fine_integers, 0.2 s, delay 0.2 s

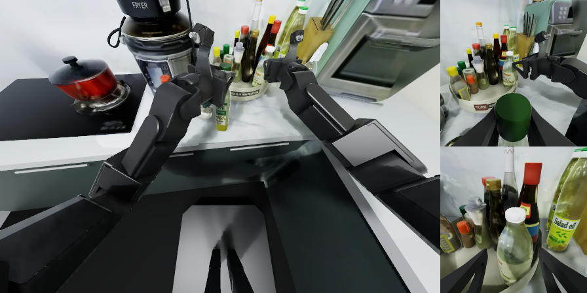R 738 -179 174, 97 17 -15, 18 -98 0, 61. L 551 6 237, 77 -62 -11, -63 -78 -1, 28. Base. Camera 220 27 424, 50 0 -87, 0 -100 0
73849,-17926,17434,-22906,-1995,-19639,6138,55064,625,23681,19377,-6898,17444,2772,0,0,0

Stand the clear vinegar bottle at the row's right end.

73944,-18124,17630,-22897,-1960,-19721,6196,59705,-107,23618,19757,-6465,17655,0,-4,0,-1
